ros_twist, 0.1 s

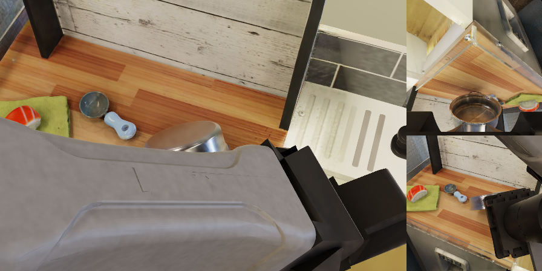R 260 -90 92, 45 41 -79, -66 75 1, 33. Camera 15 -171 596, 48 16 -86, 32 -95 0

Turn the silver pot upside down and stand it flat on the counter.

twist: {linear: {x: -0.013, y: -0.010, z: -0.029}, angular: {x: 0.00, y: 0.00, z: 0.00}}
gripper: {position: 0.026}
